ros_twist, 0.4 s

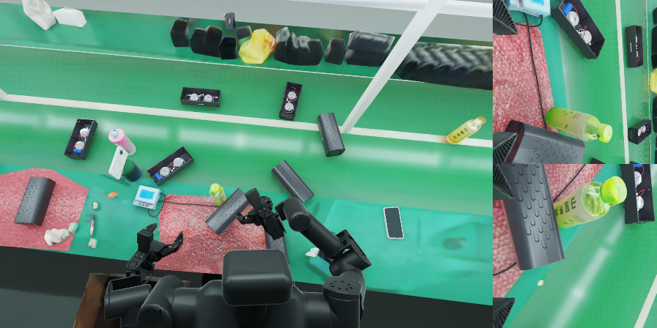R 371 17 160, 47 37 -80, 60 -80 -2, 108. L 253 327 202, 76 -23 -61, -26 -96 4, 108. Camera 79 12 1280, 39 2 -92, 5 -100 0

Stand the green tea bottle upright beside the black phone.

right_twist: {linear: {x: 0.004, y: 0.133, z: 0.020}, angular: {x: 0.02, y: -0.06, z: 0.13}}
right_gripper: {position: 0.108}
left_twist: {linear: {x: 0.000, y: 0.000, z: 0.000}, angular: {x: 0.00, y: 0.00, z: 0.00}}
left_gripper: {position: 0.108}
